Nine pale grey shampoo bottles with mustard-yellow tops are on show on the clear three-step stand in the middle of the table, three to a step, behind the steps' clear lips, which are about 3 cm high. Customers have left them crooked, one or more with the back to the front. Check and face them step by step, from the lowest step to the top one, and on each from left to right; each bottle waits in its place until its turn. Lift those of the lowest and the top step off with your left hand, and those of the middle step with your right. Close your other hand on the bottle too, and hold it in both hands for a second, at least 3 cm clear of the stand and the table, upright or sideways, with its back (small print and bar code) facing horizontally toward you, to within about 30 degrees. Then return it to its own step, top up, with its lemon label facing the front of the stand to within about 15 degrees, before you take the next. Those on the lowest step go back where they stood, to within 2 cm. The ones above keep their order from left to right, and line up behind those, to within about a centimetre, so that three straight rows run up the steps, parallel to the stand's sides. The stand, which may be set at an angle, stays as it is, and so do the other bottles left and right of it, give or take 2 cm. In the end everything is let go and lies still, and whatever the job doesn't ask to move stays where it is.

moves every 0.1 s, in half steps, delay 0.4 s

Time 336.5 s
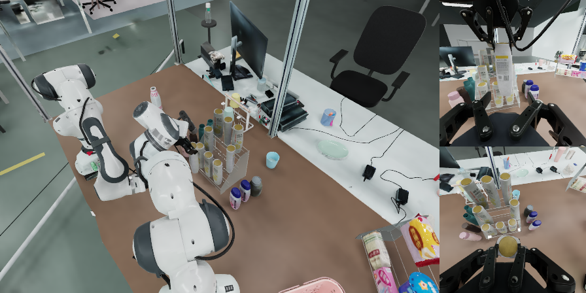C549 R469719433544586525550499413042e476644303 L453742420586522545546500411088e343650466

R493496485
R496494486
R496494486
R494494487
R496494491
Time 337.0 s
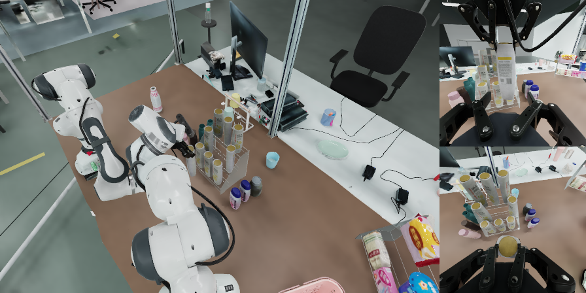C549 R466720429544586525550499413042e476643300 L453742420586522545546500411088e343650466

R497494495
R501492497
R501494497
R501494497
R501494497
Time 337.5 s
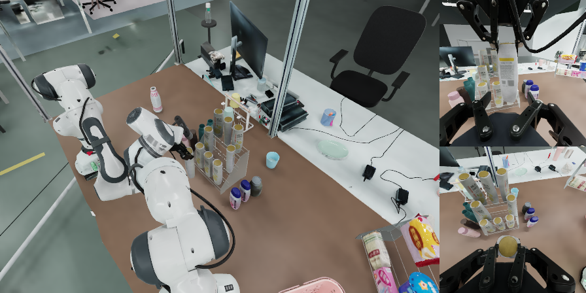C549 R465720427544586525550499413042e476643298 L453742420586522545546500411088e343650466

R501494497
hold
hold
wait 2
L512504508
L522506514
